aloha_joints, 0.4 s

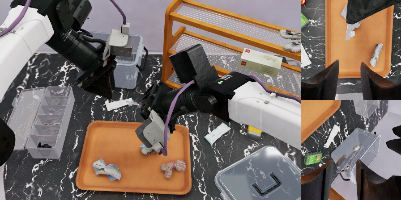R joints 37 92 72 -25 -32 -111, 330 16 199, 17 77 -61, 24 57 79, 31. L joints -19 114 121 -86 42 67, 344 93 236, -7 -68 -73, -100 3 7, 29. Camera -115 -3 734, 65 0 -76, 1 -100 0
[-0.332, 1.992, 2.112, -1.494, 0.733, 1.175, 0.31, 0.639, 1.613, 1.257, -0.439, -0.557, -1.940, 0.34]

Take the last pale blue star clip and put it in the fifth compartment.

[-0.328, 2.001, 2.111, -1.498, 0.745, 1.187, 0.33, 0.639, 1.613, 1.257, -0.424, -0.557, -1.937, 0.31]
